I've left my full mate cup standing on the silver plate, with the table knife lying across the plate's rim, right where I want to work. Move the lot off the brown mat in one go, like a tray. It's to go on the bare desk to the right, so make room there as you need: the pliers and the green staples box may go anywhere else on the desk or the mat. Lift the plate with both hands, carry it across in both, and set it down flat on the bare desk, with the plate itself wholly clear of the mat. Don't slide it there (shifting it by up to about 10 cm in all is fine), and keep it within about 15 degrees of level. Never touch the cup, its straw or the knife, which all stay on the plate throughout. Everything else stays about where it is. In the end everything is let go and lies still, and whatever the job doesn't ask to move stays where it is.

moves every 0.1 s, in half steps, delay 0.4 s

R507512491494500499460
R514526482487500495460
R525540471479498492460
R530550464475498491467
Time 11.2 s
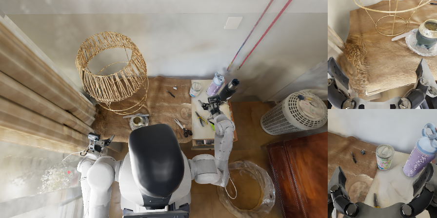C570 R576752370471524593595497531127e589774241 L404778313521527594597503477127e422737185

R530546468477500491479
R528550466477500493491
R532554464475498491500
R532552466475498491500
R532548466475500491500
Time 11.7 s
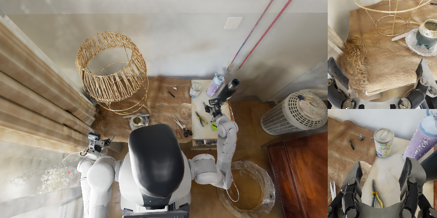C570 R580760364471538588595498532071e592772238 L404778313521527594597503477127e422737185

R532552462473500491500
R530550466475498493500
R532550466475498491500
R534554464473500491500
R530550464475500493500e537458488
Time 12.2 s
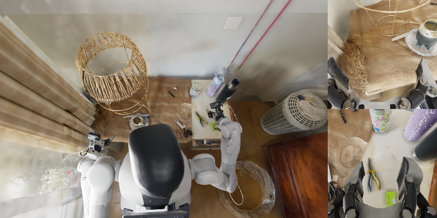C570 R587772356474558577594498534063e597768235 L404778313521527594597503477127e422737185

R530550464475498491500e543450487
R534556460473498489500
R530554464475500491500
R528554464475498493500e532456500
R528558464473498493500e538448502
